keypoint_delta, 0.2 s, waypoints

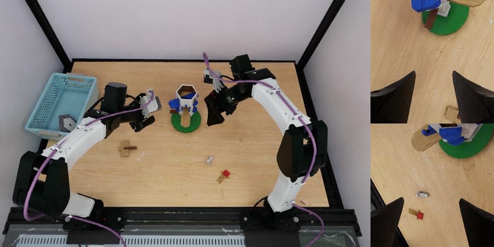R 111 789 486, -65 76 7, 50 35 80, 82. L -129 811 499, 66 60 46, 35 29 -89, 54. Camera 963, 1 87 50, 100 -1 0

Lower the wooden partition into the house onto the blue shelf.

R499491481499508549530505510 L497497491456546462469550479
